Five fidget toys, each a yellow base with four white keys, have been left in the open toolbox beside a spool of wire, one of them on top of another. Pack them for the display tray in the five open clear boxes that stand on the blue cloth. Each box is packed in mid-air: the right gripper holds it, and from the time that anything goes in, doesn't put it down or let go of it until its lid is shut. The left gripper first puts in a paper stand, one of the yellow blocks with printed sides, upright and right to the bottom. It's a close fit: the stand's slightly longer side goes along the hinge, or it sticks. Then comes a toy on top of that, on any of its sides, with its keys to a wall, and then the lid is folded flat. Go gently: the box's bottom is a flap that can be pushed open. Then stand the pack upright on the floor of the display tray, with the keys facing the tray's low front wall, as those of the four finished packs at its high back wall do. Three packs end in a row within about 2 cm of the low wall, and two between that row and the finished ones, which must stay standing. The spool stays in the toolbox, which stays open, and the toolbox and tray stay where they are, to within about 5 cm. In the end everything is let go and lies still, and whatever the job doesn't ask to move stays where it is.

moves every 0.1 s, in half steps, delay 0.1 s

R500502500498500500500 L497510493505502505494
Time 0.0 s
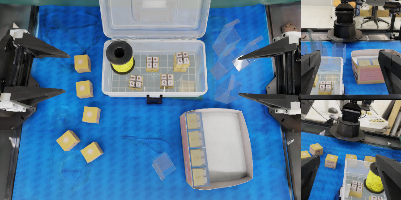C578 R549593284400501497497481598063 L463593285600499497497497400062

R502504500496502501500 L492518486508506510495
R506508503491504502500 L481544470516514521500
R507512503489506502500 L474564456521520528500
R514524501486508501500 L463590440527530538500
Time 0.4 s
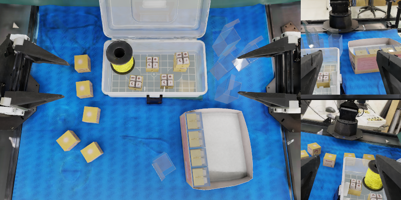C578 R550595286400501501501483599063 L461599280599510490490504401058

R518534501482510499500 L457608429531538542500
R525546507479512494500 L453616424532544547500
R530556512480512488500 L451620426533546551500
R534564515481512482500 L452616430530546555500
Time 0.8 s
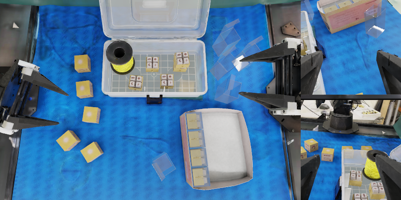C578 R554602287400504508507491599063 L453618267587540472463517409058

R536570515482512478500 L455614435530544559500
R537574511482512474500 L462600444523540559500
R537578511484512468500 L469584449517536558500
R533578508483512460500 L478566463507526548500
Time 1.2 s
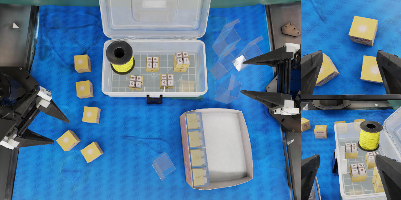C578 R560614290403519515515497599063 L445639257557573462434513426058

R531576510484514454500 L487556473503518539500
R527568507483516450500 L499542486497508524500
R522556502484516446500 L504530491495502513500
R513548496487514453500 L509516496495498505500
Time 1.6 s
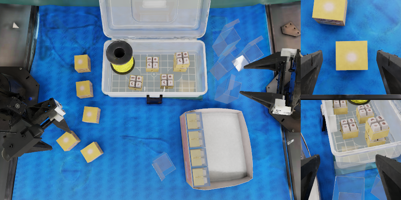C578 R566628292415549521524499597063 L442649253538583459425501434058

R506542499487514461500 L508508500
R501530496492508476500 L506502501
R496520497494504487500 L504500503
R493510493 L502498502
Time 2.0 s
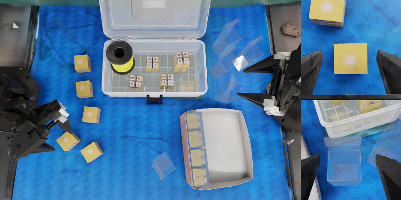C578 R568635293428565524531499595063 L443650253537583458426500433058

R491502494
R493496495
R494496497
R494494497
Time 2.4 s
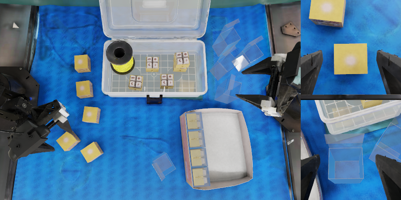C578 R567636293429566524531499595063 L443650253537583458426500433058

R494494497 L504498503
R494494497
R495494495
R495494495
R493494495
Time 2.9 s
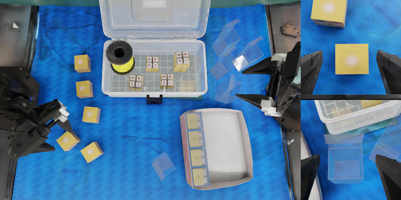C578 R567636293429566524531499595063 L443650253538583458426500433058

R494494497
R495494495
R493494495
R495494495
R495494495
R495494495
R493494495
R493494495
R494494497
R494496497
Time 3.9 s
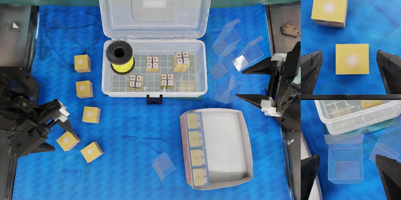C578 R567636293429566524531499595063 L443650253538583458426500433058

R495496495
R494494497
R494496497
R494496497
R494496497
R496496497
R496494497
R499500496 L496504499
R499504496 L494508501
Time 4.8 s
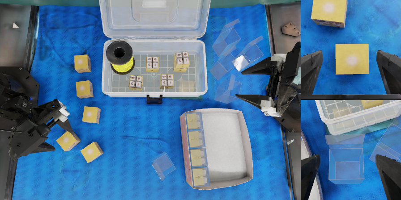C578 R567636293429566524531500595063 L443650253538583458426500433058

R501518496 L490522500500498500500
R505536495502494498500 L488534500
R505552495502494498500 L490544498
R503558494502494498500 L492548499
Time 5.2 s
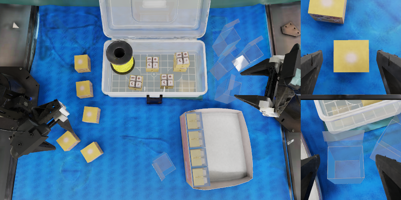C578 R567641293428565524532501595063 L442655254538583459426501433058

R503558494504494499500 L494546499
R501554494504492499500 L494542499499494506500
R501546494505490497500 L494532499499494506500
R505544497505492497500 L494524499497496504500
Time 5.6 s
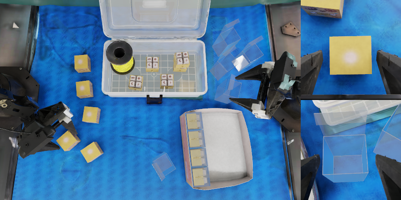C578 R567649292428565523532502595063 L442661254539583459426501433058

R504534499505494497500 L493516497
R504526501507494497500 L493510497
R504516501506496499500 L494506499499498504492
R506510503 L492506499499500504492
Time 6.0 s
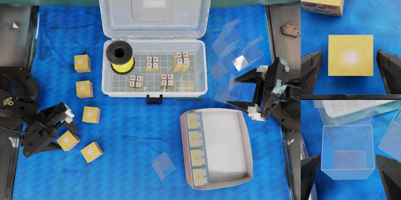C578 R567654292428566523531501595063 L442663254539583459427501432054

R504504501502496498492 L493504497500500502484
R504502501502498498492 L494502497500500502484
R504502503502500498484 L493504497500502502484
R504502503502500500484 L493502497500502502484
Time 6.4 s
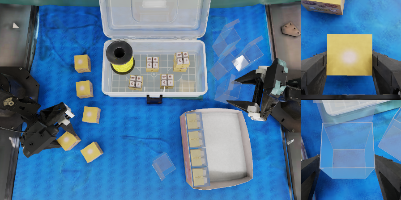C578 R567655292428566523530500595051 L442663254539583460427501431039

R502500500502498500484 L493502497500502502492
R504502499502498500492 L493502497500502502492
R504502501502498500492 L494502497498502502492
R504502501502498498492 L497496493
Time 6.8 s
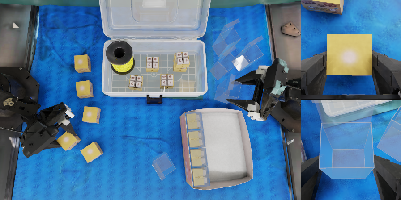C578 R567655292428565523530500596051 L442663254539583459427501432039

R504502501 L501492492496502499490
R498494498500500502490 L508478491
R493486497 L512468488495500495490
R491474494497498506490 L512462492497500495490
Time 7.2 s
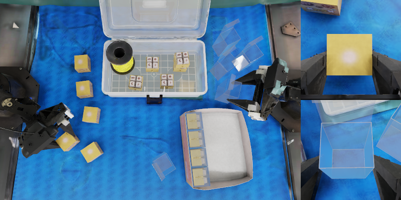C578 R567654292428566523530499595051 L442661253539582458427499431039

R489464492497498506490 L507460493
R491458494497500506490 L509460498494496501490
R494458497 L512462502489492504490
R496450497 L520464512484480507490
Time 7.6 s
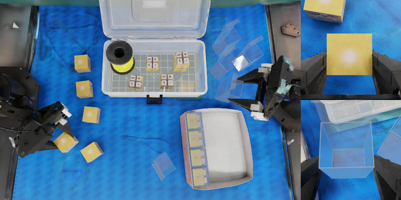C578 R566648291427564522528499596051 L443656253539581457430496429039

R496442497 L525466519480474508490
R494430497494502511490 L532464526478468506490
R493424495490502520490 L537462531478466508490
R485422491489498537490 L542458534478466506490
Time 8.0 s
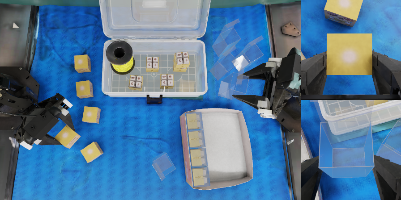C578 R566637292424561522530503595051 L447651258542579455444483419039

R478424488491496547490 L546456539479466504490
R466434485493496548490 L547456541479466502490
R461446482496494540490 L549456544481468503490
R449456480498494530490 L551454544481470503490
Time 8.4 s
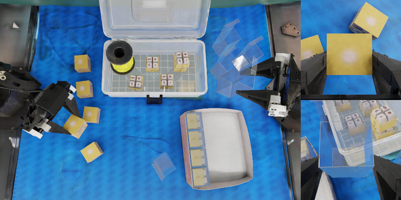C578 R562626291411541520529518594051 L453645265548575455460473412039

R441462477500494522490 L551456544481472503490
R429464478499494518490 L552456547483474503490
R421466475495494515490 L552456547483478503490
R413472473492492511490 L552456547484480501490
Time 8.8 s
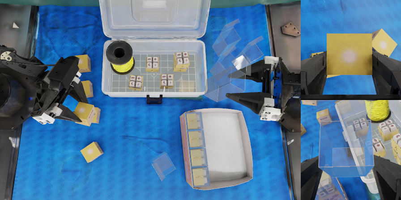C578 R550620287405528516524528593051 L462638274554572456478462410039

R408476470488488508490 L550456546484482501490
R406480472484486507490 L553454545484482501490
R404482472483486505490 L553454545484484499490
R402486469481482503490 L553454545484486499490
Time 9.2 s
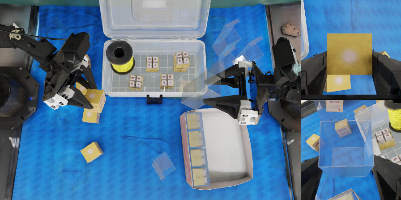C578 R534618282404527506517541590051 L470632282557569456488453412039

R402486469479482502490 L553452545484488499490
R404490472480482498490 L555450543484490497490
R406490472480480496490 L553450541484492497490
R410492473481480494490 L553448541484492497490
